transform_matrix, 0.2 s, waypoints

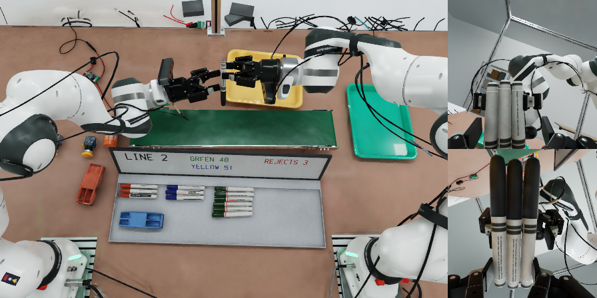R 560 -28 306, 0 100 0, -94 0 35, 50. L 541 -11 284, 8 -95 29, -93 3 36, 76. Camera 7 3 1092, 34 -3 -94, -1 -100 3
right matrix: -0.348 -0.938 0.004 0.560 0.002 0.004 1.000 -0.028 -0.938 0.348 0.001 0.306; gripper: 0.050
left matrix: 0.347 -0.934 0.083 0.541 0.297 0.026 -0.955 -0.011 0.890 0.356 0.286 0.284; gripper: 0.076

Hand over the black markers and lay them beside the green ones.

right matrix: -0.340 -0.941 0.003 0.560 0.004 0.002 1.000 -0.028 -0.941 0.340 0.003 0.307; gripper: 0.011
left matrix: 0.334 -0.937 0.104 0.550 0.308 0.004 -0.951 -0.027 0.891 0.350 0.290 0.278
